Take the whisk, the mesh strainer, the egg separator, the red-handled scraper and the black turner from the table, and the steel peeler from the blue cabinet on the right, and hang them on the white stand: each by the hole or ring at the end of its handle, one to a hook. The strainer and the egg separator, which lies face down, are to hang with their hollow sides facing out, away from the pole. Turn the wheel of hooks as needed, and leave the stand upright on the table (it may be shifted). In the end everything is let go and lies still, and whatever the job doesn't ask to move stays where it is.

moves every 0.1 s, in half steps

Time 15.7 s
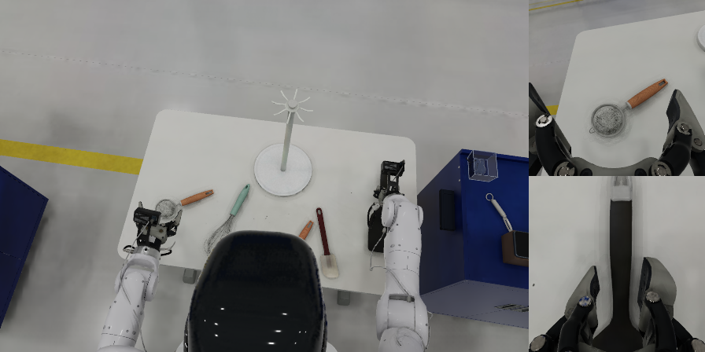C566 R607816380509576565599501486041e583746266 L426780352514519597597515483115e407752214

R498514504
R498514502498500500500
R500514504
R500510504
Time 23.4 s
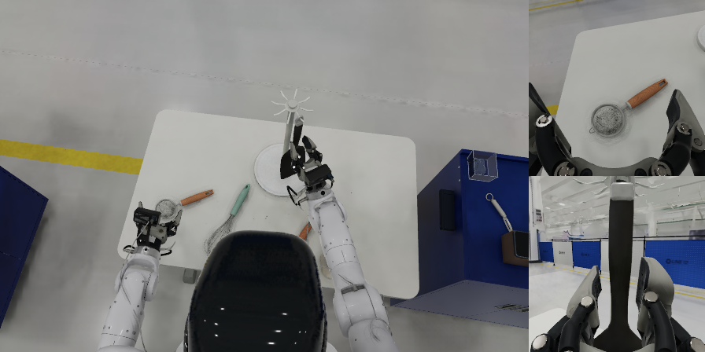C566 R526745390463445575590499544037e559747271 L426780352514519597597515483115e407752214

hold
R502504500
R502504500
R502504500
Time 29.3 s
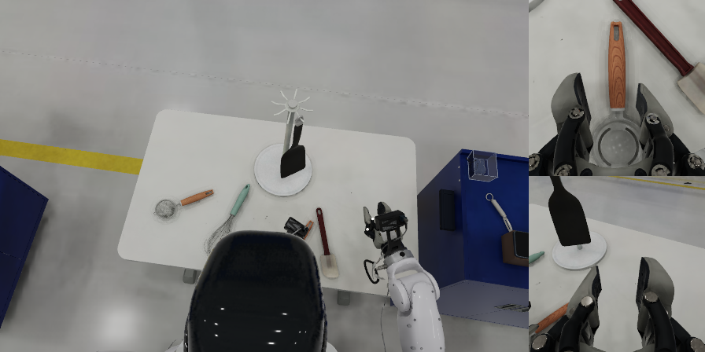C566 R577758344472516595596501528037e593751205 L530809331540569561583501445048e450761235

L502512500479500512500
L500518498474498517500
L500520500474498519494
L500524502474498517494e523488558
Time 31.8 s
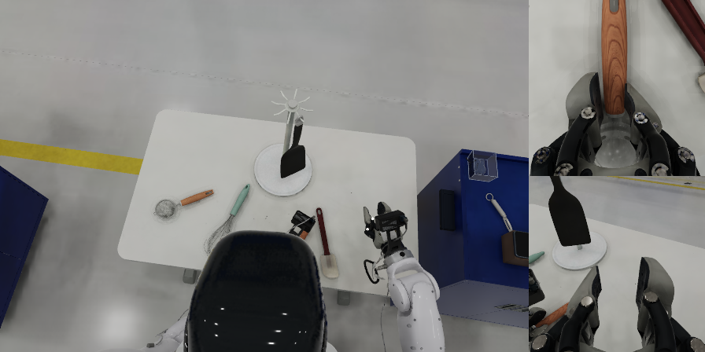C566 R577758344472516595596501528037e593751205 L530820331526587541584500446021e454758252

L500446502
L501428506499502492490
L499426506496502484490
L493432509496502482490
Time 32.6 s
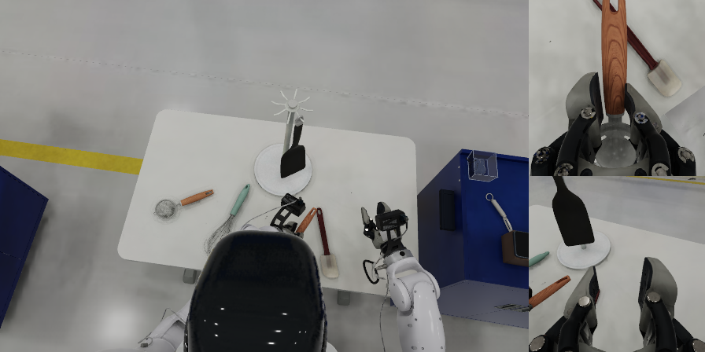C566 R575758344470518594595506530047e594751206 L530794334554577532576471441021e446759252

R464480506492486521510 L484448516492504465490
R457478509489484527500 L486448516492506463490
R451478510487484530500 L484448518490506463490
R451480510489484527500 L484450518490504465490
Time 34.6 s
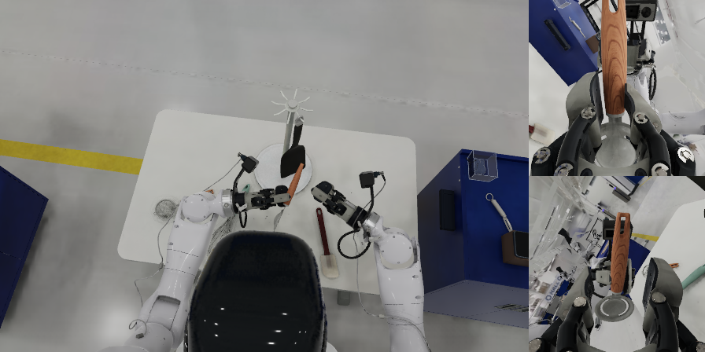C566 R534740350420493559528584547052e587757234 L520746346599484505488413452021e440755265

R486496502497496506500 L498494502499502494490
R484496502497494506500 L500492502499502492490
R484494502497494508500 L498486504497502490490
R484496504495494509500 L498484504497502490490e489494509
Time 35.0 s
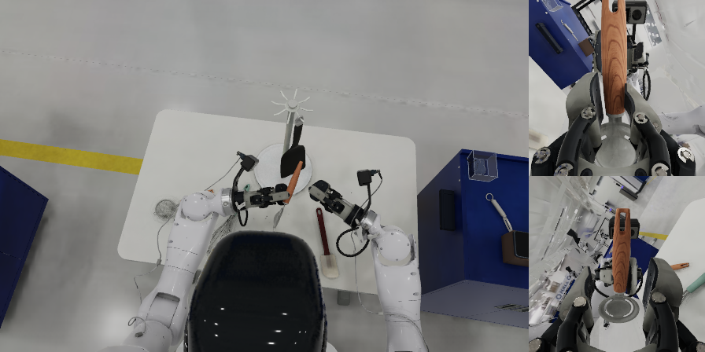C566 R532739350418491557522586546052e586757236 L519743347597478504482413453021e439754267

R486498502497496506500 L496488502499500492490e485496510
R492498501
R496500500
hold
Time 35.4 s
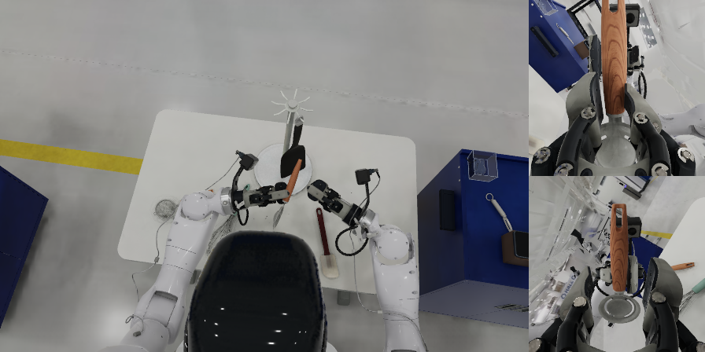C566 R530739350418489556520587545052e585757237 L519742347597476504480414453021e437754267

hold
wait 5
R485496514500498502488
R474492523500498502488
R471490525502498502492
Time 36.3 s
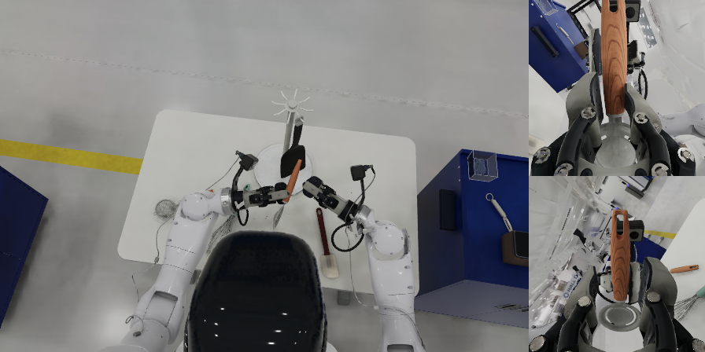C566 R528738353417489555518587545043e584757240 L519743347597476504480414453021e437754267

R486494516
R487498512
R487498512
R485498512
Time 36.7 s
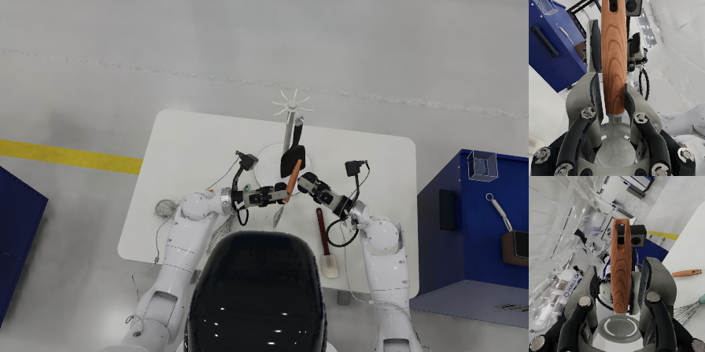C566 R524737356417488555518587546042e582757243 L519743347597476504480414453021e437754267

R487498512
R487500510
R489498509
R489500509
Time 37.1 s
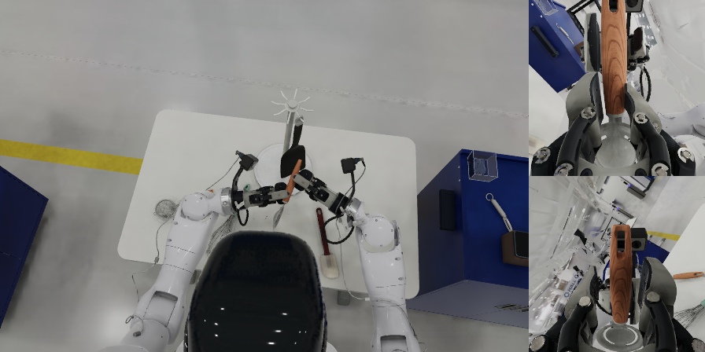C566 R522737357417488555518587546042e581757245 L519743347597476504480414453021e437754267

R493500507
R496500504500500498460
R500500504500500498460
R502502502500500500471
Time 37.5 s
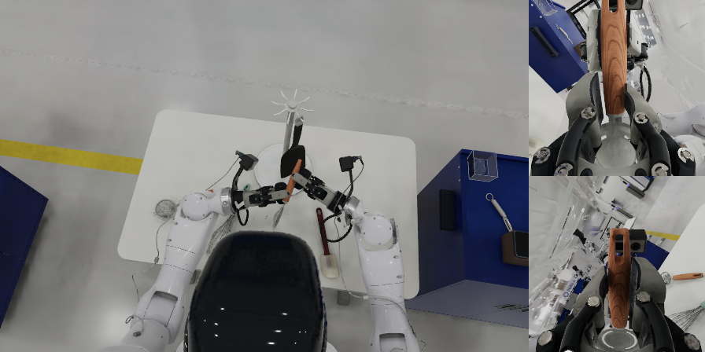C566 R521737358417488555518587546022e580757246 L519742347597475504480414453021e437754267

R502500500500500500478
R502500500500502500478
R500500500500502500478
hold
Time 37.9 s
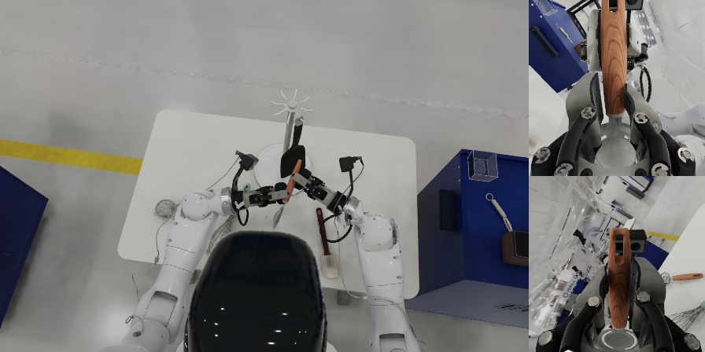C566 R521737358417488555518587546022e580757246 L519742347597475504480414453021e437754267

hold
hold
L500500500500500500526
L500500500500500500526
L500500502500500500521
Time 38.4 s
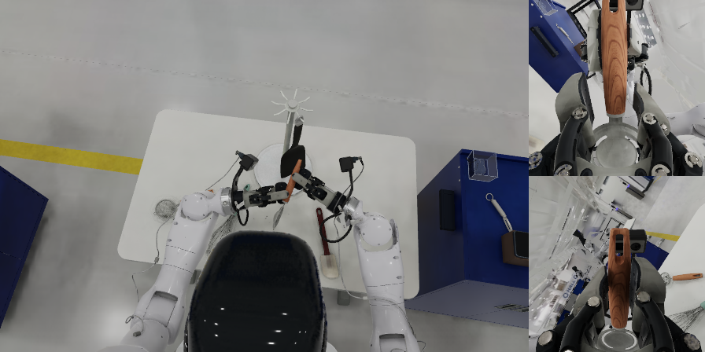C566 R521737358417488555518587546022e580757246 L519743347597475504480414453043e437754267

L500500500500500500505
hold
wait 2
L478506498
L456512499
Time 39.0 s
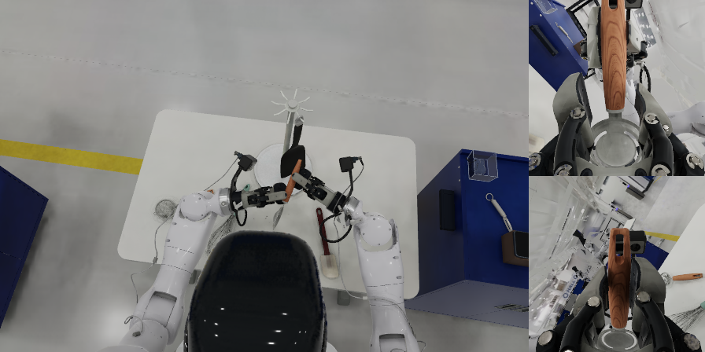C566 R521737358417488555518587546022e580757245 L516743346597475504480414453045e436754267

R504498502499506494490 L436516501505494506500
R508496503501510488490 L430516502509490511500e438502483
R508494501503508490490 L450510502507492507500e447498490
R512494503504514485490 L456510501509492511500
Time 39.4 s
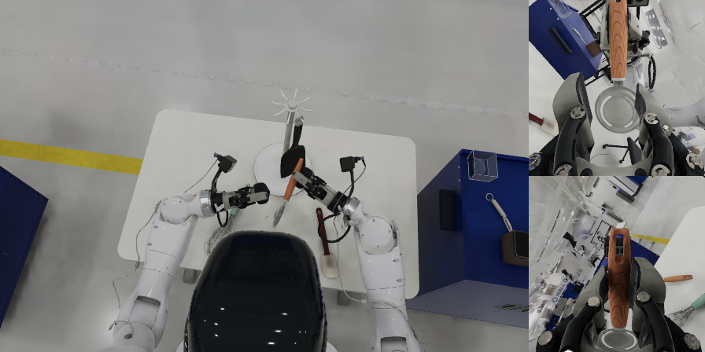C566 R522736359421493561527585545022e581757244 L504746347598481508488415448045e426754264

R517494504504522477490 L450510500516486516500
R518490502505524473490 L438508505520480520500
R516488502507524473490 L444506504520482518500
R514490500505524473490 L450504504518482518500
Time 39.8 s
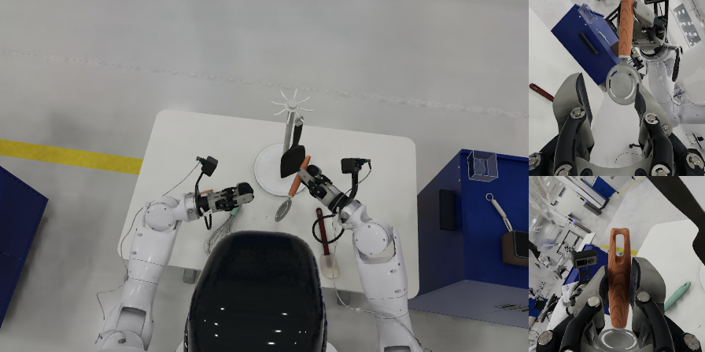C566 R526735360432504573548578541022e583757241 L495748348598491517504421438045e419755259

R512490501505524473490 L448504504518480520500
R508490503505524471490 L448504502520480520500
R507492505505524471490 L448504504520480520500
R501490506507522473490 L448504504518482518500
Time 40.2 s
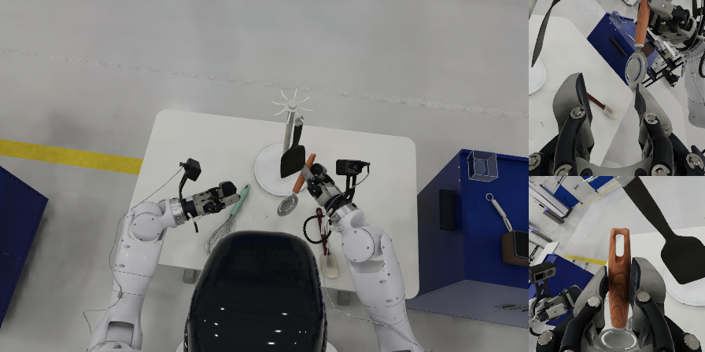C566 R529734362449514585570565531022e584757240 L484749349595502531524433430045e413755251

R497490508507522473490 L448504504518482518500
R489492511505524473490 L448504504518480520500
R485492514505524473490 L448504504520480520500
R476494515507522473490 L448504504520482518500
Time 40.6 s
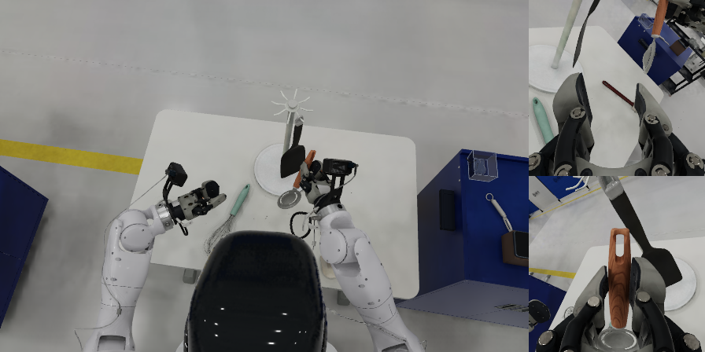C566 R530733365473519594587546516022e583756246 L473750350588511547545449427045e409755243

R472496519507522473490 L448504502518482518500
R464502522505522473490 L448504504518480520500
R460504525505522473490 L448504504518480520500
R459506525505522473490 L448504504518482518500e490496465
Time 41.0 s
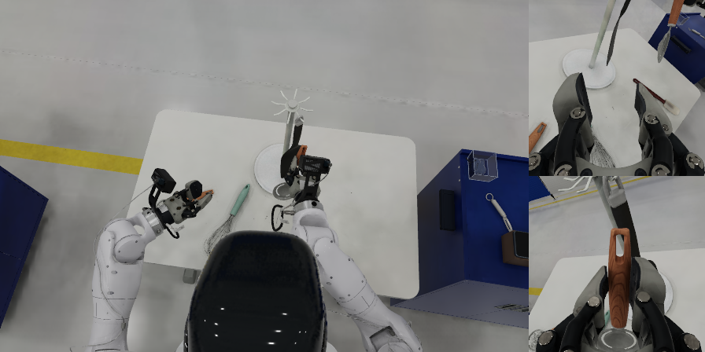C566 R525733369494519598596527500022e576754255 L462751352578516560562467429045e408756236

R460506525503522472490e424498539 L450502504520482518500e492496465
R459504527503524472490e411500532 L448504502518482520500
R459508527503524475490 L450504502518482518500
R465494532507520477490 L454504503518482516500
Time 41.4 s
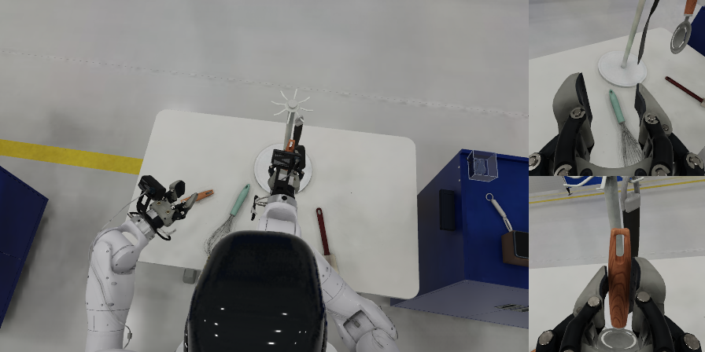C566 R518734374516514598598509483022e562753262 L451752353567517573575487435045e408755229

R476480533512516479490e432488520 L464504500513486513500
R483478530510512483490e432496504 L472502499509490509500
R492490521505506493490 L482500500507494507500
R502490516504502498490 L488500501504496504500
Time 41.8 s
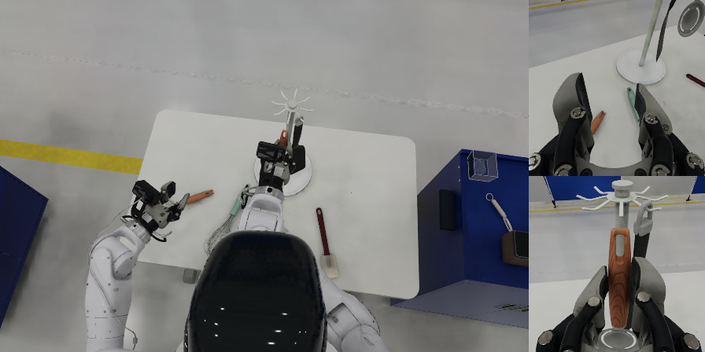C566 R515729379524505597597501476022e551752265 L446753353560516578579496439045e409755226

R505486511504500500490e472504487 L492500501504496502500
R501486510506500499490e464508480 L492500501504496502500e491496493
R503496508 L494500501502498502500e489494493
R503496510502500498490 L496502498502498504500
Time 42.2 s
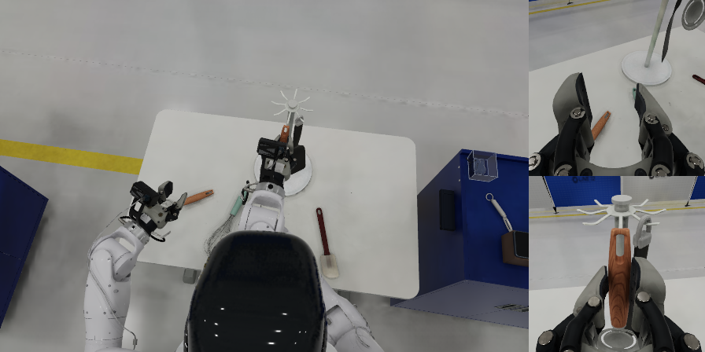C566 R516727381524502597597502476022e547752263 L444753353558515580581498441045e408755225

R503488510e479500490 L496502498
R501490508504500498490e472502487 L496500498502498502500
hold
R500508502
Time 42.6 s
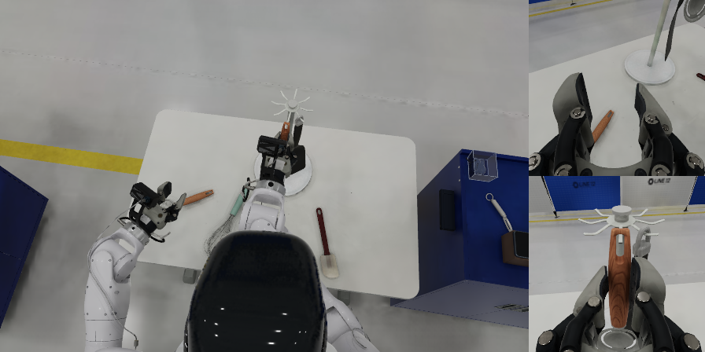C566 R516724382524499597597501476022e544752262 L443753353557515581581501442045e408755224

hold
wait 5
R503504508500500498490
R506506515499500494490
R508506515
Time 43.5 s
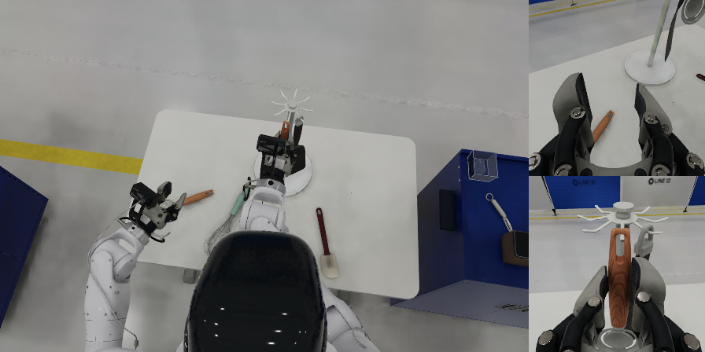C566 R516726384523500597597499477022e544752262 L443753353557515581581501442045e408755224

R508502515
R506504513504502498490e488498499
R506502513e486498498
R501508512
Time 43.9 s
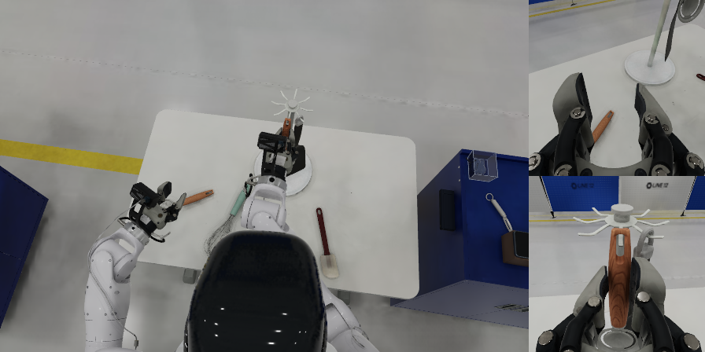C566 R517726386524498597597498476022e543751263 L443753353557515581581501442045e408755224

R504506514502500500490
R504504514
R504504514
R501502510
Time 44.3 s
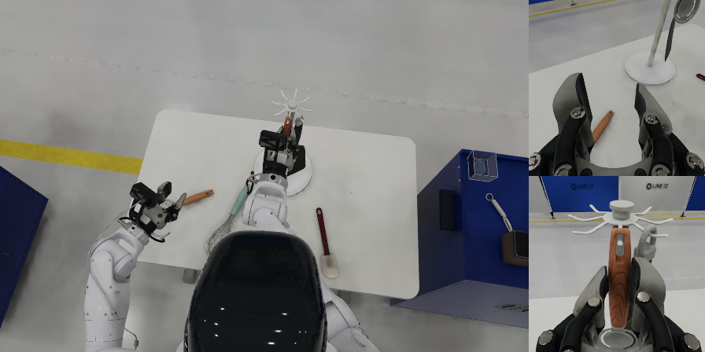C566 R518728389524497597597498476022e542751264 L443753353557515581581501442045e408755224

R501498506
hold
hold
hold
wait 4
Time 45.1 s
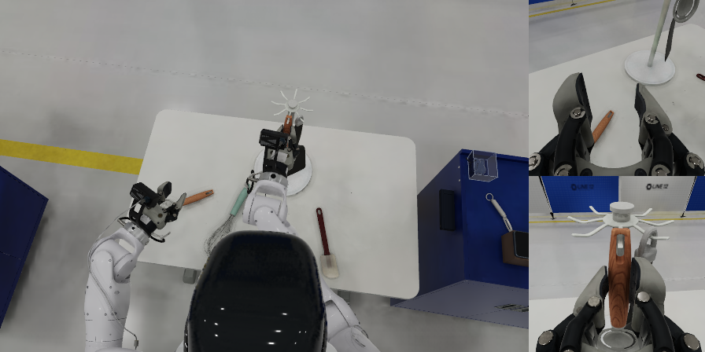C566 R518728390524497597597498476022e543750264 L443753353557515581582501442045e408755224

R502500500500490502490
R506500499500482502490
R520502498500476500490
R522502498502470498490
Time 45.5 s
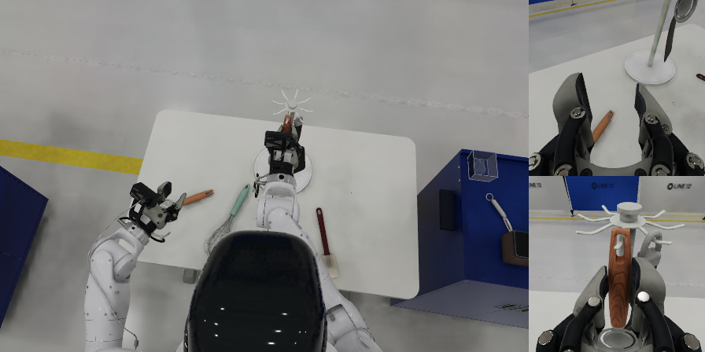C566 R518728390508497600600499492022e549753262 L443753353557515581582501442045e408755224

R526500497504468500490
R526502499502468500490
R526502501502468500490
R526500501502468500490
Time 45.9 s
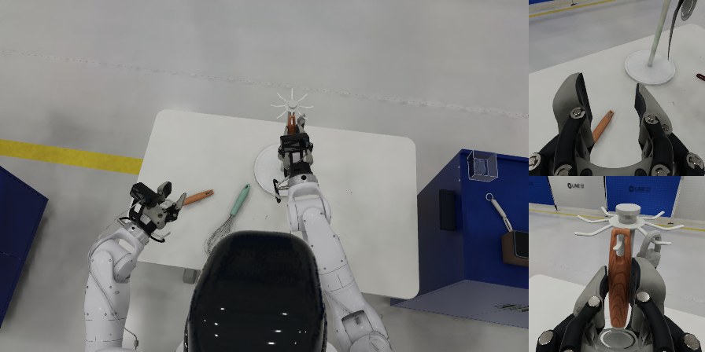C566 R521728390482495598598499518022e561755260 L443753353557515581582501442045e408755224

R525502503502468500490
R525502505502468500490
R525502507502468500490
R525500509502468500490
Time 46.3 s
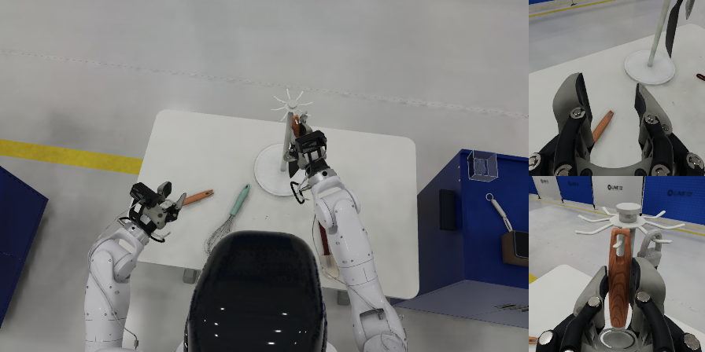C566 R523728391460494591592499540021e570753260 L443753353557515581582501442045e408755224

R525502511502468500490
R524502513502468500490
R524502515502468498490
R522500516502470500490
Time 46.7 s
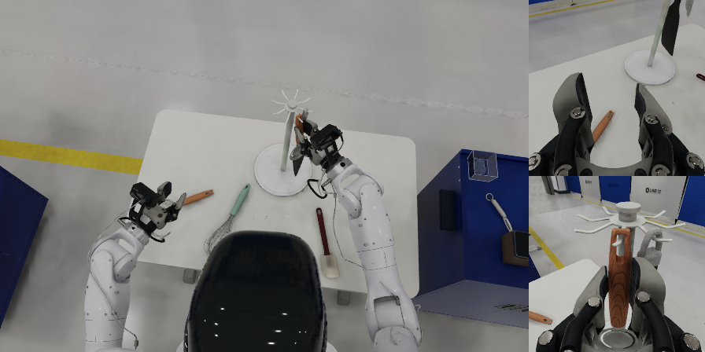C566 R525728392435492576576499565021e578747267 L443753353557515581582501442045e408755224

R519498512500484500490
R515502512500482498490
R507502509502472500490
R516500514500484500490
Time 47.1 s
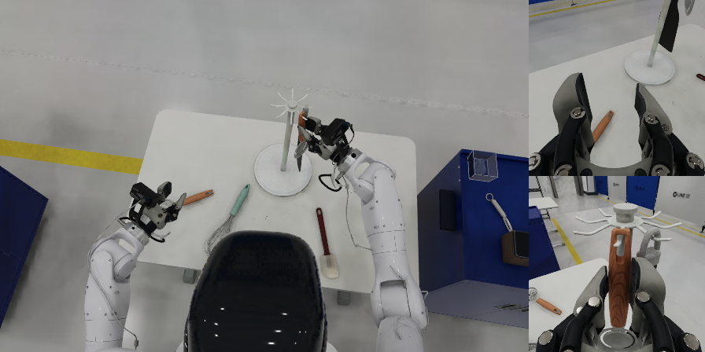C566 R527728394424491564565499576021e581740274 L443753353557515581582501442045e408755224

R513500513500488498490
R507502505500482500490e514454535
R507504509500490500515e517462524
R507506507500500496515
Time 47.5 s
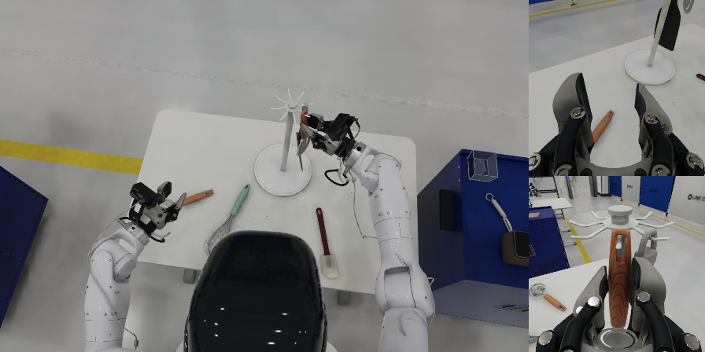C566 R528728395419490557558499582022e582733280 L443753353557515581582501442045e408755224

R502506502500500496513
R504504500
R504504500
R504504500
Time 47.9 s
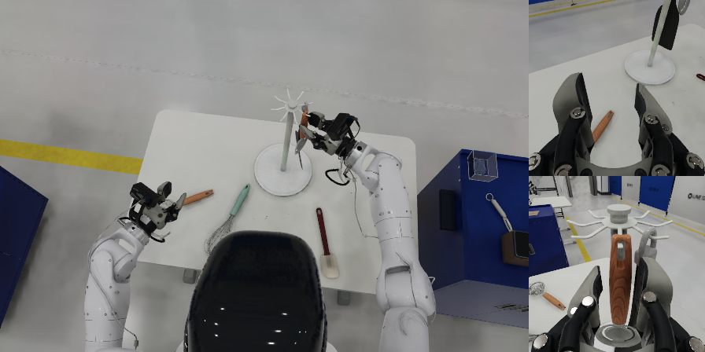C566 R528728395419491557558498582035e583733280 L443753353557515581582501442045e408755224

R502504500
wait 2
R519502488 L501516506495504507500
R536502476 L501532510492506515500
R552504464498504500500 L502544514488510521500
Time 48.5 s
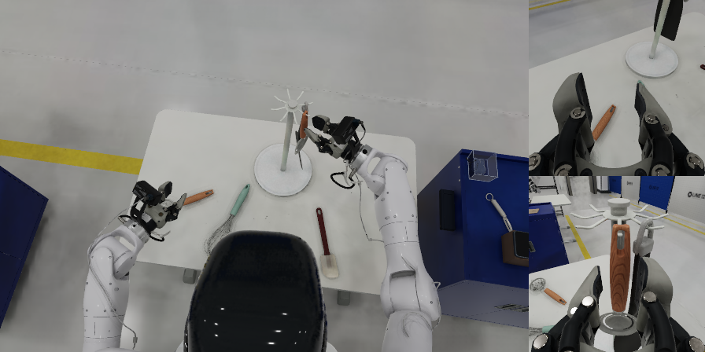C566 R532729393419491557558498582035e585734277 L443756354558520579580503441045e407755226

R555506456498506500500 L502552516485512524500
R542508463e555504456 L500540514490508517500
R538516464498508498500e559502449 L500538514490508517500
R541526455495514494500 L502548514486512522500e468480540
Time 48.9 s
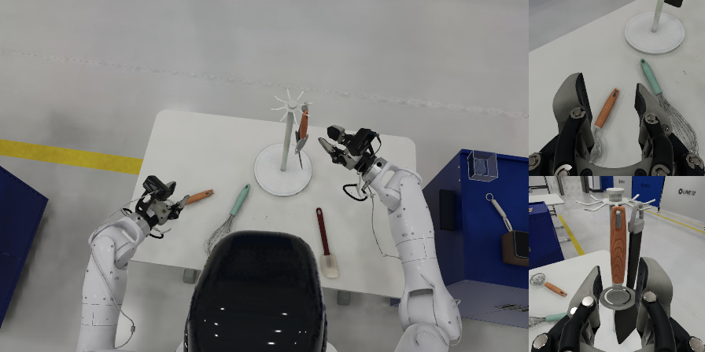C566 R543731385423493563563499577035e597737266 L444767357559537572575509434045e402753233

R535526456494512497500 L500540514490510521500e468480538
R533528454494514499500 L500544514488510521500
R537528452494518497500 L500550516486510522500
R533530452494516497500 L500540514490508519500
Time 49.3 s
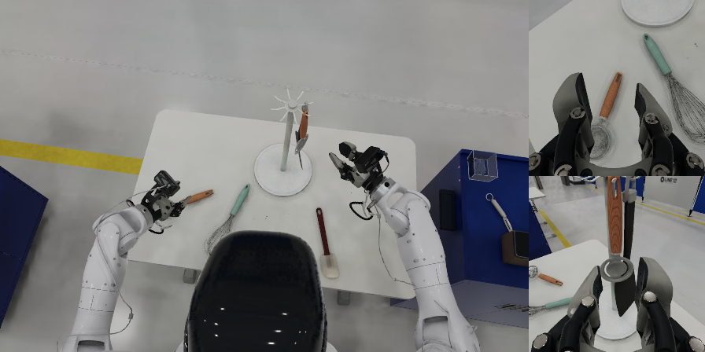C566 R550737376431498572572501569035e605739252 L443776360557552564568514428045e398749241

R533530452494516497500 L500542514488508519500
R537532450492518497500 L500548514486510522500e481478548
R533530454494516497500 L500540514488510519500e481476544
R531530454494516497500 L498542514488510521500
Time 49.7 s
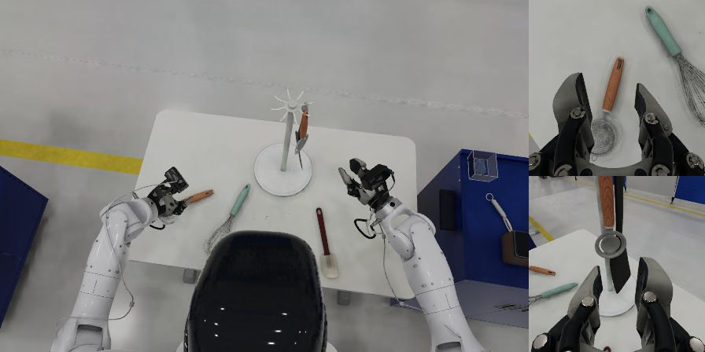C566 R558743367441503581581502559035e611739239 L443785363552565556561517423045e396746250

R537532452494520497500 L500548516489510523500
R533530454494516497500 L500542514490508519500
R531532452492516497500 L502542514488510519500e499480548
R537532452492520497500 L500548516486510522500e502476556
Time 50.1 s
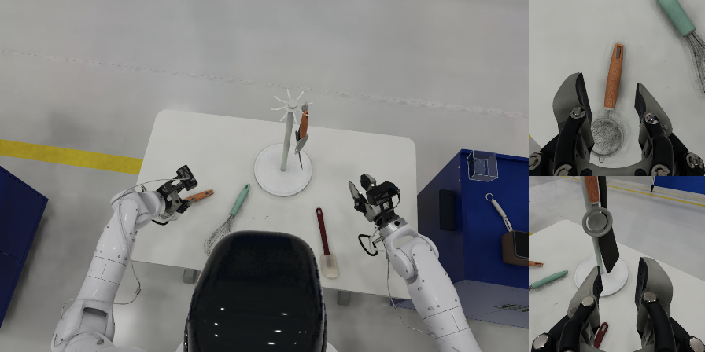C566 R566749358453509588588502547035e615736227 L444795366545576547553519418045e398744259

R531528454494516497500 L496540515488508519500
R528526459494514497500 L497538512490508517500
R526522465494514497500 L499536512490508517500
R520522468496512498500 L499532510490508515500e508480539
